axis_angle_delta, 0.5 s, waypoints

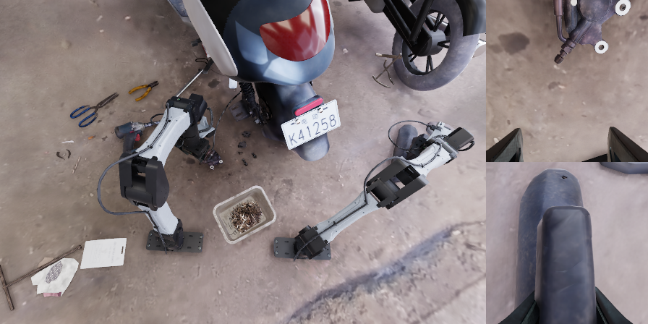R 404 -702 90, 61 -26 -75, -46 -89 -7, 30. L 286 175 155, -8 5 -100, -47 -88 0, 59. Camera -138 -30 951, 45 3 -89, 5 -100 -1

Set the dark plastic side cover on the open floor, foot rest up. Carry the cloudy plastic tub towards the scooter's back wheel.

right position: 0.1 -1.3 -3.1; rotation: -0.73 0.23 -0.65 4.5; gripper: 0.0
left position: 6.0 12.3 -2.7; rotation: 0.22 -0.21 0.95 13.5; gripper: 7.0
